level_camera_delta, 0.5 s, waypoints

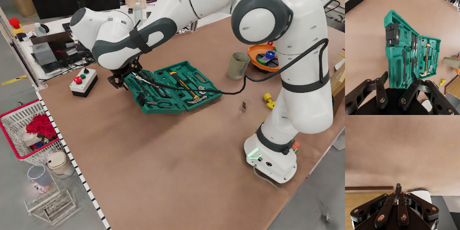R 987 690 1162, 54 69 -48, 66 0 75, 4. L -125 586 668, 38 89 26, 73 -46 51, 77. Camera 757, 6 76 64, 100 -8 0

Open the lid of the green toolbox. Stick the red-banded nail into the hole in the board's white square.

R500499500500501500496 L480561488510500485504
